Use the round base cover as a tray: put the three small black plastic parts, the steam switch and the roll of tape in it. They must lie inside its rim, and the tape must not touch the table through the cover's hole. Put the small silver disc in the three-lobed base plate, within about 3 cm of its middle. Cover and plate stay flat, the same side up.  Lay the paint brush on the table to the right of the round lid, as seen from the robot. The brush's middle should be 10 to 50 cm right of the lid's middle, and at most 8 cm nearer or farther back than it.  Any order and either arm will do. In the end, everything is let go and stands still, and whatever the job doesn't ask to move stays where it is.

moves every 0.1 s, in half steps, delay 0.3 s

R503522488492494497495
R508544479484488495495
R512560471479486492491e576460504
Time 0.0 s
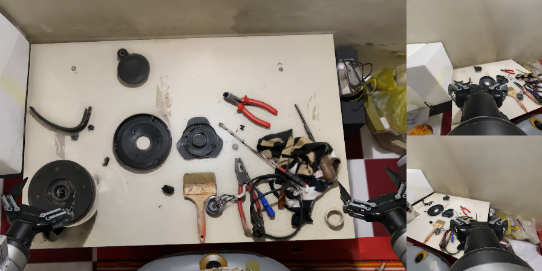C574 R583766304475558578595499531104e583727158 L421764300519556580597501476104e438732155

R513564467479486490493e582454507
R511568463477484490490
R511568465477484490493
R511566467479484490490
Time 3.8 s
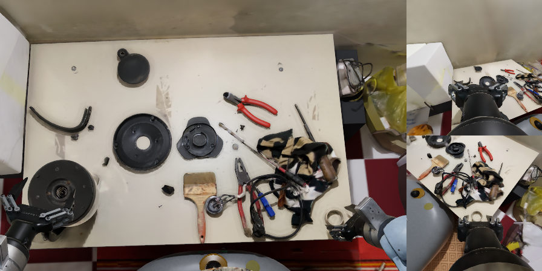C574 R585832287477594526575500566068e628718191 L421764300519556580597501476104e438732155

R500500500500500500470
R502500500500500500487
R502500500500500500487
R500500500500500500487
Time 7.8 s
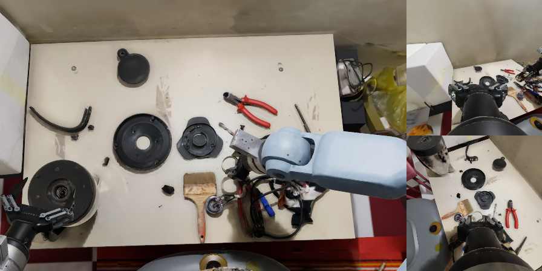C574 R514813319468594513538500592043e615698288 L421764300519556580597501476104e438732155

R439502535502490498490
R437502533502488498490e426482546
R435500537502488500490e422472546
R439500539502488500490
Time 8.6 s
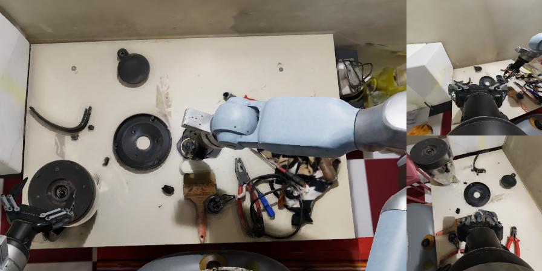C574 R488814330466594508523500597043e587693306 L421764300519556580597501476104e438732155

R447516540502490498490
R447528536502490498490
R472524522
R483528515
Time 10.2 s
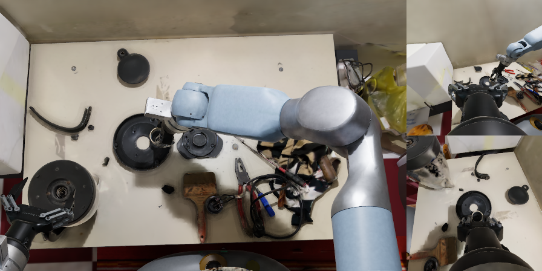C574 R469829340466594504511500599043e560700310 L421764300519556580597501476104e438732155

R496506500500500500514
R496502500500500500511
R496500500500500500509
R496498498
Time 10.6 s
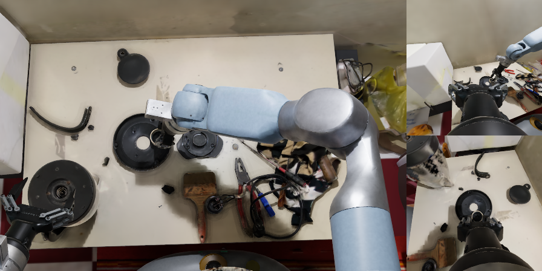C574 R469831340466594504512500599044e559702309 L421764300519556580597501476104e438732155

R496498498
R496498498
R496498500
hold
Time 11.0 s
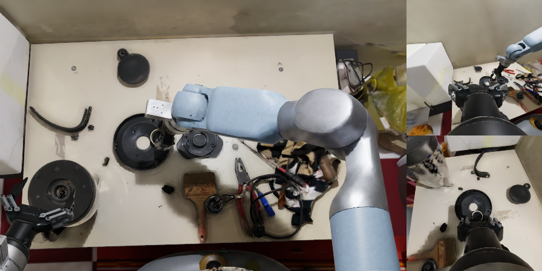C574 R469831340466594504512500599053e559702309 L421764300519556580597501476104e438732155

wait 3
R502464494
R505428488
R508434471502506502500
R514464449500512502500
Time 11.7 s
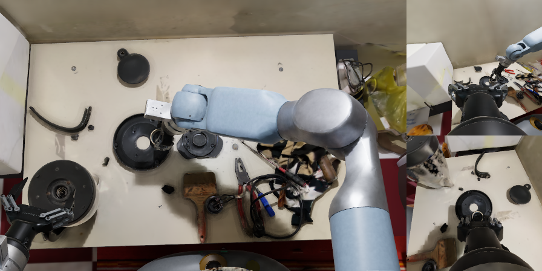C574 R469829339466594504512500599053e561700310 L421764300519556580597501476104e438732155

R520492421496512500496
R518498425498512500500
R518500423498512502494
R520500423498512502500e526496496
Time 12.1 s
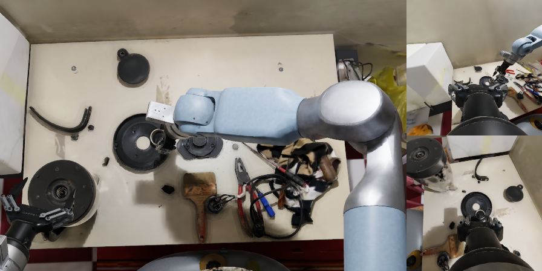C574 R472820333467594508520499598052e569696310 L421764300519556580597501476104e438732155

R522500426498512500500e518490499
R524500432500510498500
R516502455
R509506459498506502500
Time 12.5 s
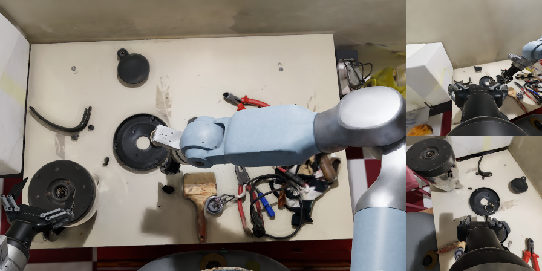C574 R476820319467594511529499596047e576698308 L421764300519556580597501476104e438732155

R511504467500508502500e498488504
R514508457498508500500e492484505
R510504473
R506510478500502500494
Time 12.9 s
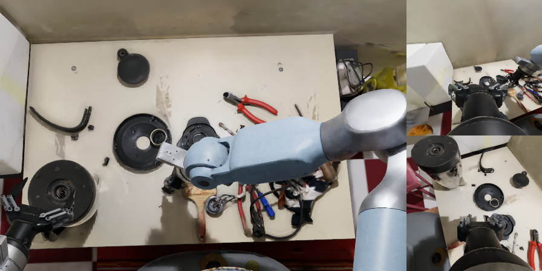C574 R479821311467594512536500593046e578699308 L421764300519556580597501476104e438732155

R501514484500502500494
R503518484e488504501
R501514488500502500500e488500503
R504512494
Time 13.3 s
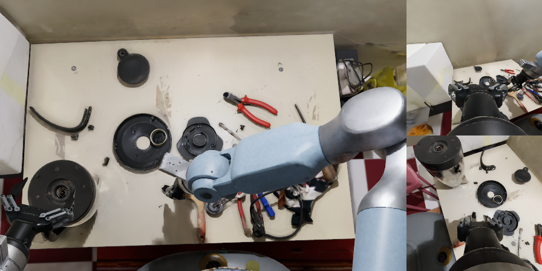C574 R480822307468594513537500593042e577698308 L421764300519556580597501476104e438732155

R504512494500504500500
R503514490
R501512490
R500508496
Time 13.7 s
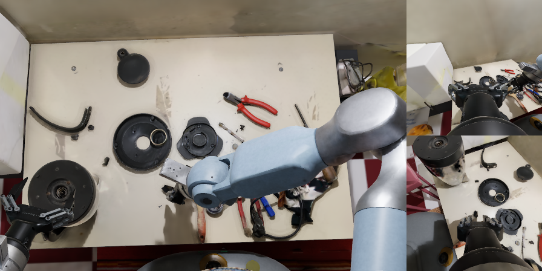C574 R480824305468594514539500592041e575699308 L421764300519556580597501476104e438732155

R502504498
hold
hold
hold
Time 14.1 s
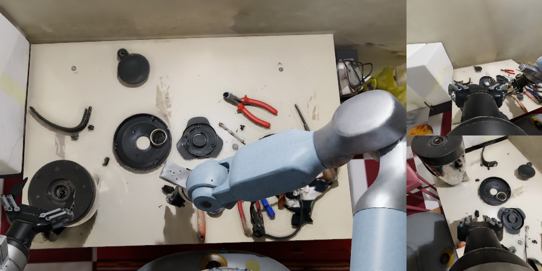C574 R480826304468594514539500592041e574701308 L421764300519556580597501476104e438732155

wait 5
R496518504
R490536505
R488542503
R488536505
R492526505
R494518505e497524492
R496510504500500500465e502518494
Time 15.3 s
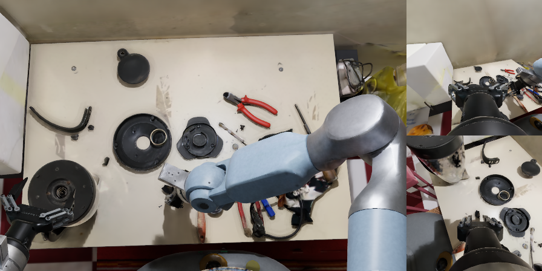C574 R478832304468594514539500592041e572705307 L421764300519556580597501476104e438732155

R496504502500502500466
R498498504500502500475
R498498502500500500488
R498498502500500500488
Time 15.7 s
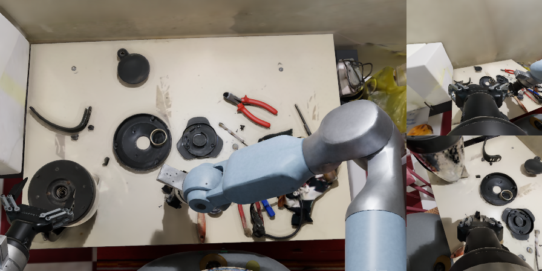C574 R477835305468594514540500592019e571708306 L421764300519556580597501476104e438732155

R498498502500500500488
R498478502
R498456502
R498438502
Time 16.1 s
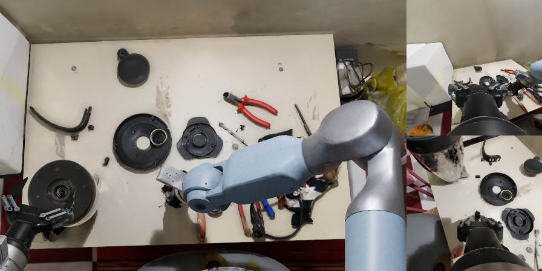C574 R477835305468594514540500592019e572707306 L421764300519556580597501476104e438732155

R498432500
R498458498
R496484498
hold
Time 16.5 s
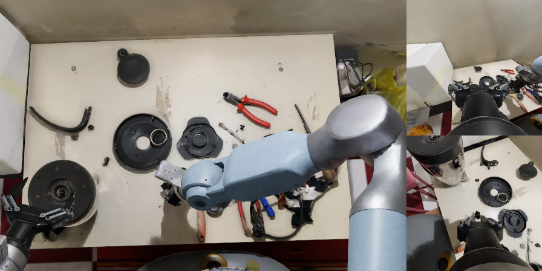C574 R477825305469594514540499592019e574703307 L421764300519556580597501476104e438732155

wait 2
R490500519500508500490
R477500538500518500490
R463496557500524500490
R459496559500524500490
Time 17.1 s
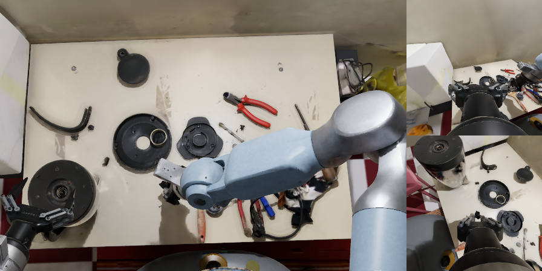C574 R477823306469594514542500591019e573702308 L421764300519556580597501476104e438732155

R461498565502524500490
R463500561502526500490
R477500540500516502490
R479510530500512502490
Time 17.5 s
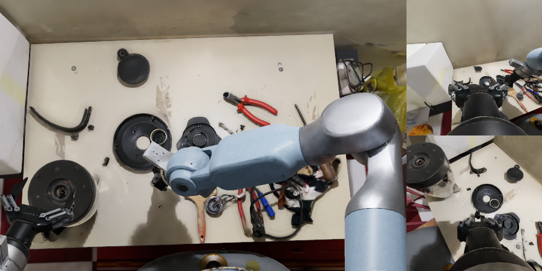C574 R470822317472594519556500583019e569705308 L421764300519556580597501476104e438732155

R483522531500512500490
R480524528500512500490
R489512517500506500490
R495514508
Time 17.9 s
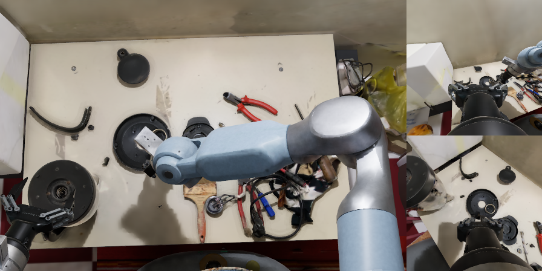C574 R465825324474594522565500576019e564708307 L421764300519556580597501476104e438732155

R496518502
R498522500
R498518502
R498514502e499518492
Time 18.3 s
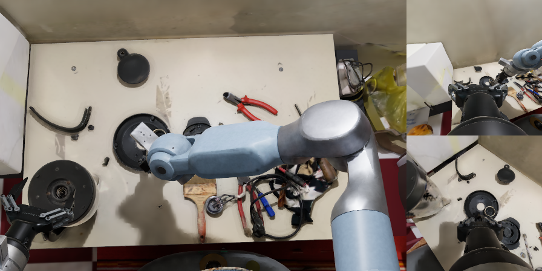C574 R464828326475594523567500574019e561710306 L421764300519556580597501476104e438732155

R498514502e501518492
R498514500
R500512504
R498508502
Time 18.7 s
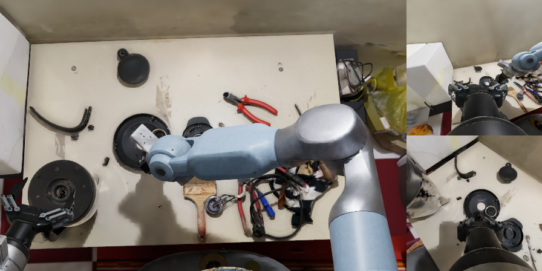C574 R464831326475594523567500575019e561713305 L421764300519556580597501476104e438732155

R498506498502502500514
R498502500502502500509
R496502496500500500507
R496500498
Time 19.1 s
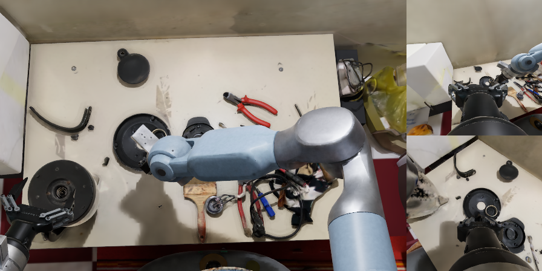C574 R464833327475594524568499574021e560714305 L421764300519556580597501476104e438732155

hold
hold
hold
hold
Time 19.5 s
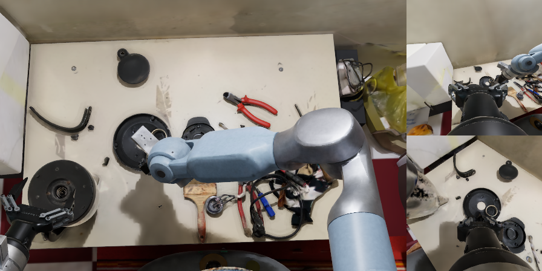C574 R464833326475594524568499574028e561714305 L421764300519556580597501476104e438732155

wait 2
R502460500
R502422500
R519418508498514500500
R544440508496526498500
R562472507494532496500
R561488509494534498500
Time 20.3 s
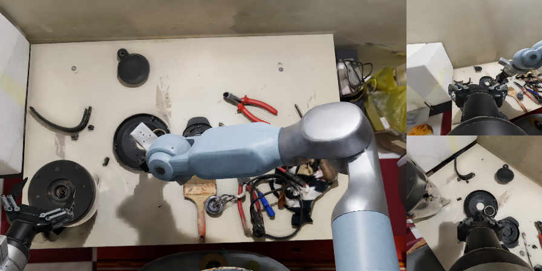C574 R466822327477594524571499571028e564711306 L421764300519556580597501476104e438732155

R564498507494536498500e545520484
R568500506492536495500e546524482
R564498505492538497500
R563496509492538499500
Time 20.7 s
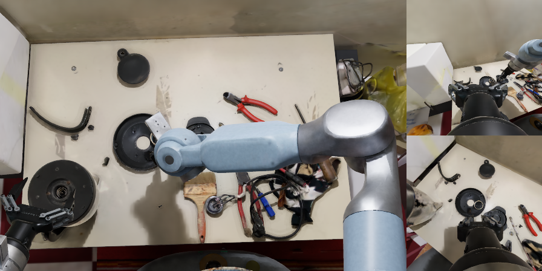C574 R479819328486596525586499552028e572710305 L421764300519556580597501476104e438732155

R568498508492536499500
R569498510492536497500
R568498508492536499500e542516477
R565498509492538499500e544514478
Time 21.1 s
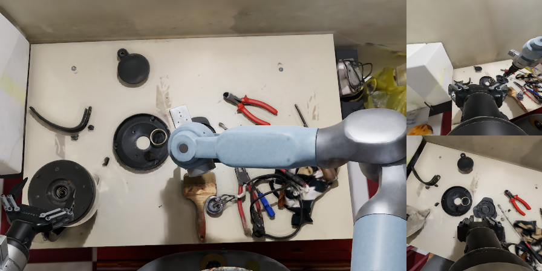C574 R493819329494598521596500527028e581713302 L421764300519556580597501476104e438732155

R568500508490538499500
R563498511492536501500
R543498512496522500500
R538504507496518500500
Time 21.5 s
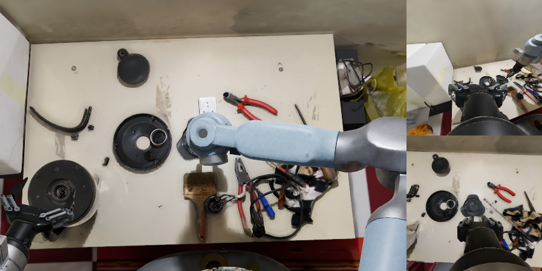C574 R506819330500599515600499502028e588714298 L421764300519556580597501476104e438732155

R534508503496522502500
R545510510496524500500
R530506506498514500500e514490497
R518508505500508500500e508490501
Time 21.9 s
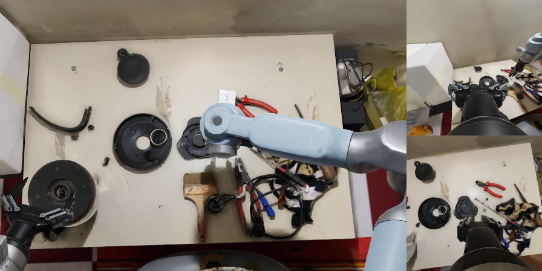C574 R514820332502599511599500485028e593714296 L421764300519556580597501476104e438732155

R516514505500506500500
R516516503498506500500
R516514503498506500500
R512512503
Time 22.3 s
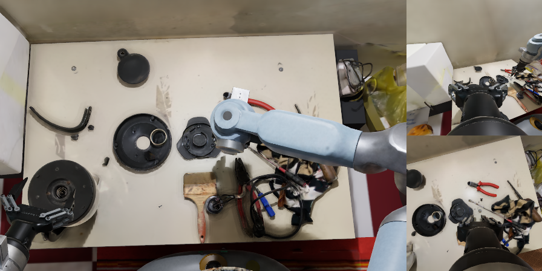C574 R518822332502599510598500478028e595714295 L421764300519556580597501476104e438732155

R512512503500506500500
R512510503
R512510503500506500500
R510506505
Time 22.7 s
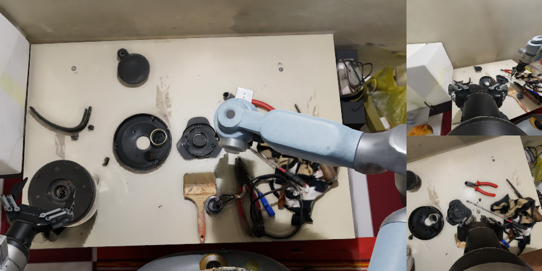C574 R520824332503600509597500475028e596715295 L421764300519556580597501476104e438732155

R506504504
R504500504
hold
hold
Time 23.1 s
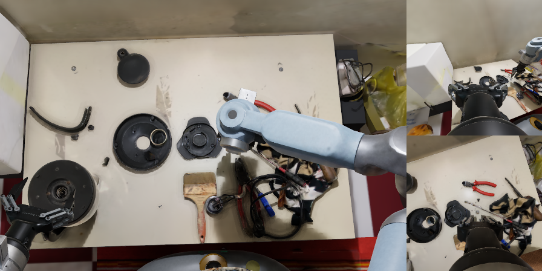C574 R521826333503600509596499473028e596715294 L421764300519556580597501476104e438732155

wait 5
R504520502
R508542503
R508548501
R504542500
R500528502
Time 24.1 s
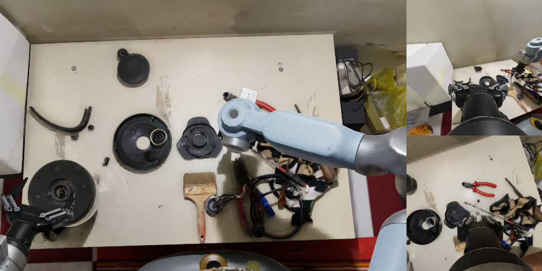C574 R522829334502600509596500472028e596716294 L421764300519556580597501476104e438732155

R504522500
R502512500498498500477
R500506500498498500477
R498500500500500500484
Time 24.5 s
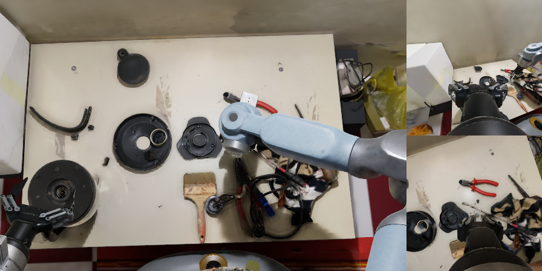C574 R523835334503600509596500472028e594719293 L421764300519556580597501476104e438732155

R498500500500500500490
R498500500500500500490
R498500500500500500490
R498478500
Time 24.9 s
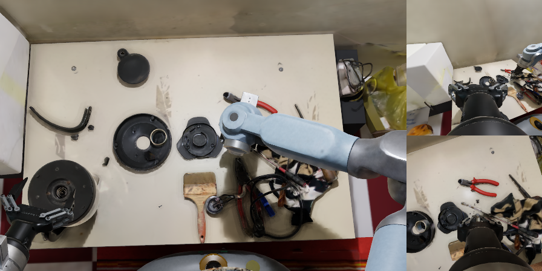C574 R523836334502600508596500472016e594719293 L421764300519556580597501476104e438732155

R498458500
R498438504e520486498
R500432504e522484498
R498458502
R498484502
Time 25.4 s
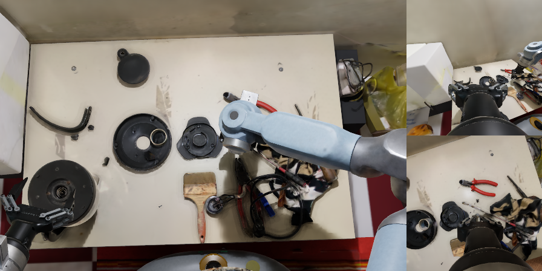C574 R523829334503600508596499472016e595717293 L421764300519556580597501476104e438732155

hold
hold
hold
hold
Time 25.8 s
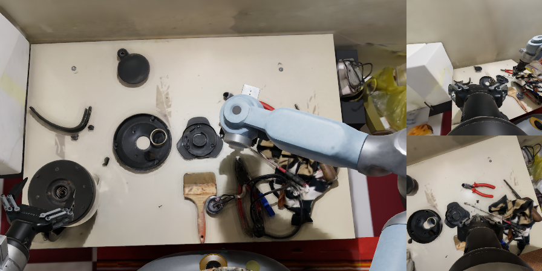C574 R523824334502600508596500473016e596716294 L421764300519556580597501476104e438732155

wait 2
R478498504
R455496506
R433494511
R433494513
R433494515
R433494515
R459496511
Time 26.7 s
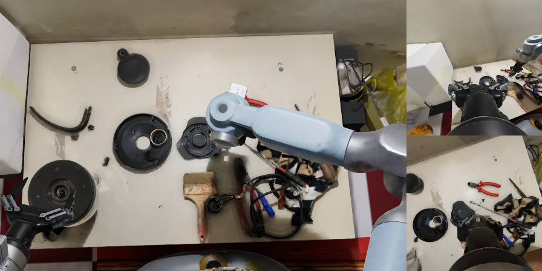C574 R512823335503600508596500473016e589717296 L421764300519556580597501476104e438732155

R469510510
R471520510
R464520503
R484524503
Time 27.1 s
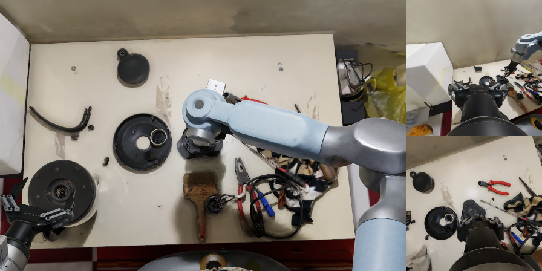C574 R503823337503600508596500472016e580719299 L421764300519556580597501476104e438732155

R498526502
R502524500
R498518500
R496516500
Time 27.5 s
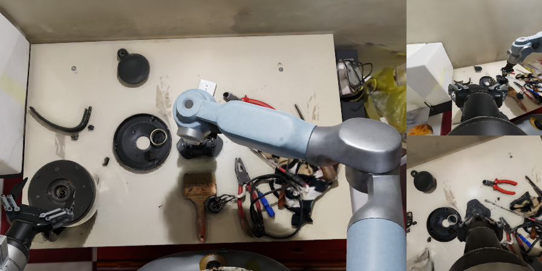C574 R499827338502600508596500472016e575721299 L421764300519556580597501476104e438732155

R498516500
R498514498
R498514500
R496512500
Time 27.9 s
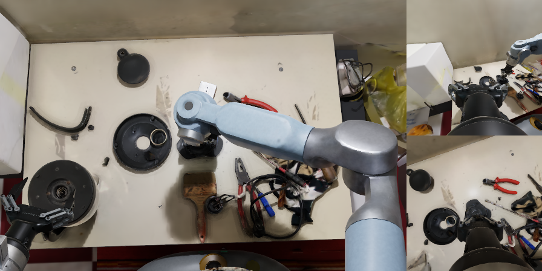C574 R498830338502600508596500472016e574722299 L421764300519556580597501476104e438732155

R498506498500498498514
R498502500500498498509
R498502500500498500507
hold
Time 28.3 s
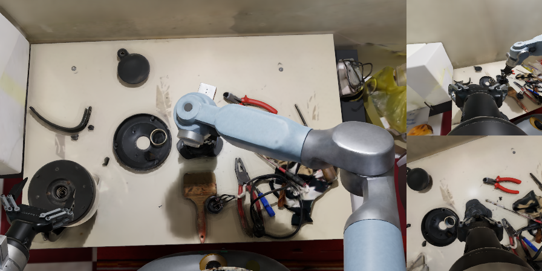C574 R498832338503600508596500472017e574723298 L421764300519556580597501476104e438732155

hold
hold
hold
hold
